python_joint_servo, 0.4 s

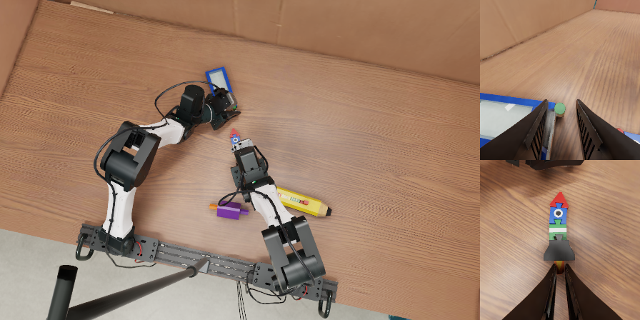R joints 33 99 44 -8 1 3, 315 -55 30, 44 25 -86, 50 -87 0, 13. L joints -16 129 69 24 31 21, 494 21 37, 53 -69 -50, -80 -60 -1, 38. Camera 55 -100 1172, 23 5 -97, 21 -98 0
right.servo_j([0.575, 1.722, 0.773, -0.146, 0.016, 0.050])
right.gripper.move(0.013)
left.servo_j([-0.271, 2.251, 1.196, 0.427, 0.543, 0.374])
left.gripper.move(0.038)

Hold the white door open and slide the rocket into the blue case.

right.servo_j([0.576, 1.724, 0.774, -0.146, 0.016, 0.052])
right.gripper.move(0.007)
left.servo_j([-0.271, 2.252, 1.196, 0.428, 0.531, 0.365])
